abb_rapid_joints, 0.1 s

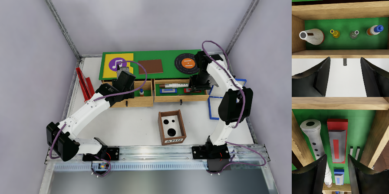R joints 9 102 92 -77 3 99, 340 -225 141, 4 -4 -100, -100 0 -4, 38. L joints -39 74 69 -48 -28 -29, 284 160 203, 70 2 -71, 0 -100 -2, 55. Camera -178 35 956, 50 1 -87, -1 -100 -2
T_ROB_R: MoveAbsJ [9.1,102.2,92.3,-76.8,3.3,99.2], vmax, fine, tool0;
T_ROB_R: g_MoveTo 38.2;
T_ROB_L: MoveAbsJ [-38.7,73.6,68.8,-47.7,-27.9,-28.7], vmax, fine, tool0;
T_ROB_L: g_MoveTo 55.4;

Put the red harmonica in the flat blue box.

T_ROB_R: MoveAbsJ [9.1,103.4,92.4,-77.2,3.0,99.2], vmax, fine, tool0;
T_ROB_R: g_MoveTo 37.4;
T_ROB_L: g_MoveTo 54.6;
